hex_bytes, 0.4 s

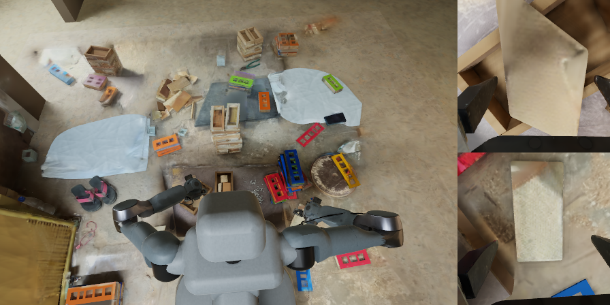R 419 1489 375, 8 98 16, 88 1 -48, 101. L -236 1490 508, -8 98 16, 91 1 41, 101. Camera 1587, -2 87 49, 100 2 0

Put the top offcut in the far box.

8008008008008008000017F37FB8088027F98000B4
